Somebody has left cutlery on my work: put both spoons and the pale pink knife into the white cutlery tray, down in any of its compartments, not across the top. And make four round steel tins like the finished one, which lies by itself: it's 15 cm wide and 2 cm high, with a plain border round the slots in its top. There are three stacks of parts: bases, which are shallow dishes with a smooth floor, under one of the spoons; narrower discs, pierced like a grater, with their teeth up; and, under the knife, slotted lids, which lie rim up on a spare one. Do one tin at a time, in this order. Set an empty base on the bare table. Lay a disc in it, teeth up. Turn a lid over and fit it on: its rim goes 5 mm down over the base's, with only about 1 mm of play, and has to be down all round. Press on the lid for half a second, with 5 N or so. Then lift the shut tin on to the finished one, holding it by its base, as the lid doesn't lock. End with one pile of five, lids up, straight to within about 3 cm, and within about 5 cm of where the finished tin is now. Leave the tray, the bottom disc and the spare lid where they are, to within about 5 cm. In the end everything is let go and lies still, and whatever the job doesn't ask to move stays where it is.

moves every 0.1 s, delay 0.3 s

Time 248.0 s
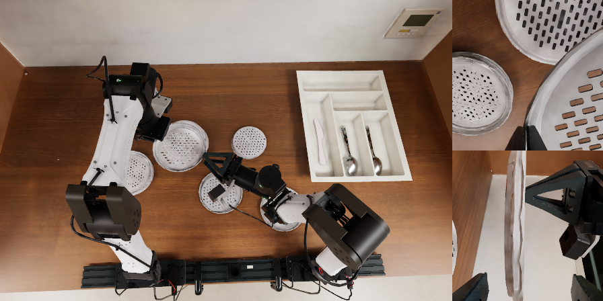C569 R488685315411499546500400499049 L454687329500600499596500472003

R490514502496500497500
R492513501497500498500
R493512501497500498500
R493513501497500498500
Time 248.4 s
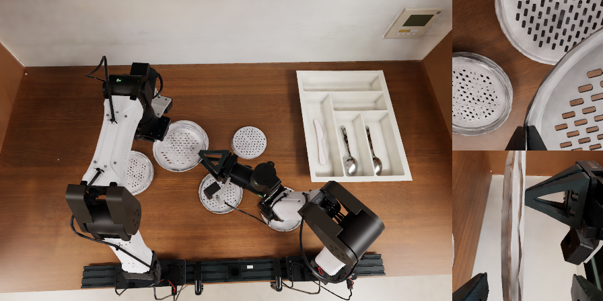C569 R485685317411500546500400500049 L454687329500600499596500472003

R494512500497500498500
R495513499497500498500
R496513499497500498460
R496513499497500498460
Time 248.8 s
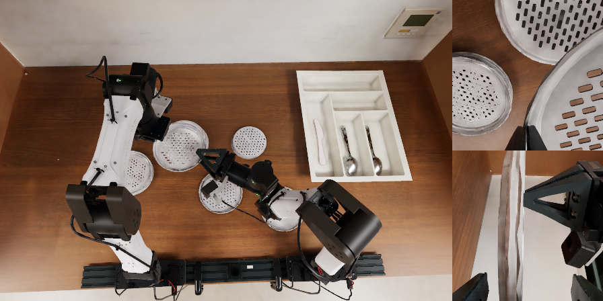C569 R484685318411499546500400500049 L454687329500600499596500472003

R497512499497500498472
R497506498499499499488
R497506498499499499489
R497506498499499499489
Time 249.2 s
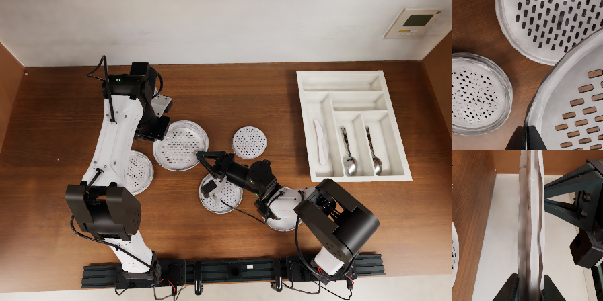C569 R484687318412501547499400501012 L454687329500600499596500472003

R498505498
R498505498
R499504498
R499504499
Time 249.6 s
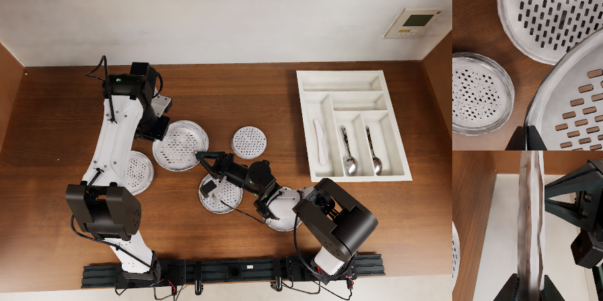C569 R484688318412501547499400502012 L454687329499600499596501471003

R499504499 L501501499
R500503499 L501501498
R500503499 L501501498
R500503499 L502501498
R500502499 L502500499
R500502499 L502500499
L502500499
L502500499
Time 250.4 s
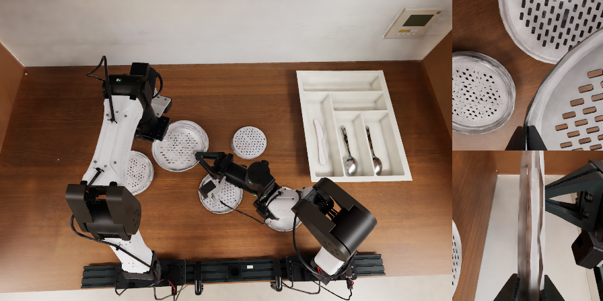C569 R483688318412502547499400503012 L454687329498600499596501472003

L502499499
L502498500
L502498500
L502498500
L502498500
L502498500
L502498500
L502498500
L502499500
L502499500
L502499500500501499520
L502499500500501499520
L500499501500501501513
R501498501 L494499503501500504500
R501498501 L494499503501500504500
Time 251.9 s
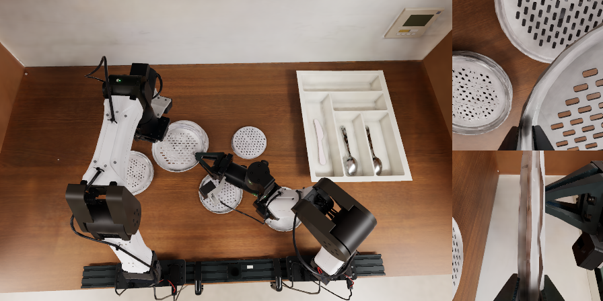C569 R483689317411503546497400502012 L456687328503600497596497472022

R501498501 L494499503501500504500
R501498501 L494495503503500503500
R501498500 L494492503504500503500
R504500499 L490487504507500501500
R507502498 L487480505510500500500
R513506495498500501490 L482479508511500500500
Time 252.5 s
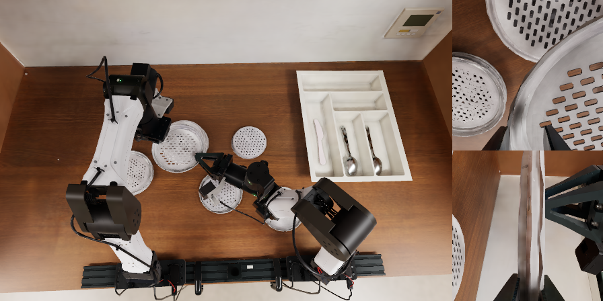C569 R483689317411503546497400502012 L456687328502600498596497471022

R518509494496501502490 L477481510511499500500
R519510494484498507490 L476487510509499501500
R520509497472496512490 L478490508507499501500
R519508498456493517490 L484491505505500501500
R516507496446490521490 L488491503505500502500
